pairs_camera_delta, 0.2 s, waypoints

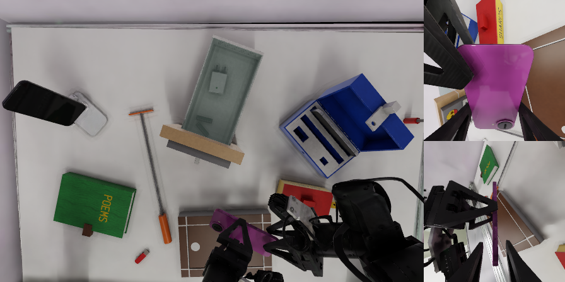R 122 201 452, -78 25 58, 40 -52 75, 38. L 53 200 478, 38 -51 77, -21 77 61, 71. Camera 599, -2 8 -100

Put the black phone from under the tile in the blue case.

R: grip=-38 | L: grip=-12
